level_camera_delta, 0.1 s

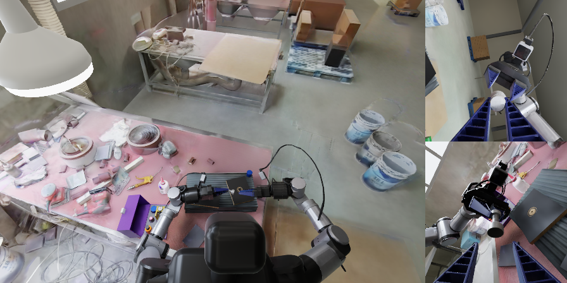R 171 958 490, -97 21 13, 24 77 59, 45. L 97 969 507, 98 -10 18, -7 -98 -16, 19. Camera 1234, 1 75 66, 100 -2 0

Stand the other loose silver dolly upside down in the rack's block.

R497501500500500500501 L500500500500500500485
